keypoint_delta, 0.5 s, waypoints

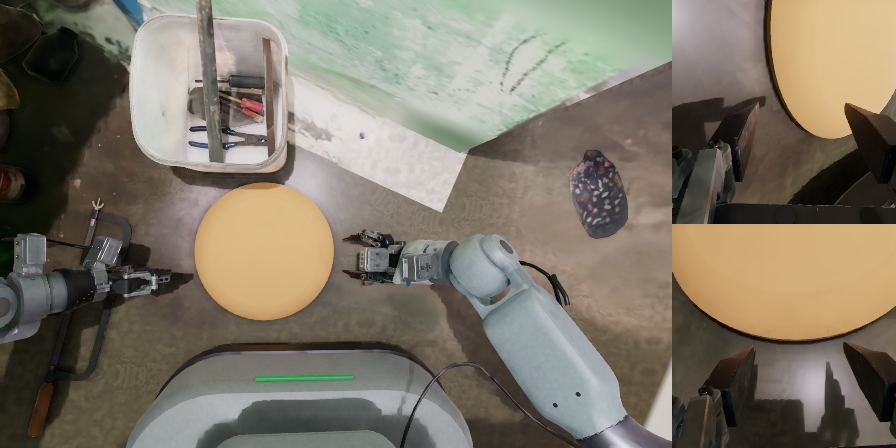R 84 828 -71, -64 77 0, 0 0 100, 64. L -260 795 -101, 62 78 4, 78 -62 -6, 59. Camera 879, 8 100 -1, 100 -8 0

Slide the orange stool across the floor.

R500500500500500504500500495 L513510526514478495516495489
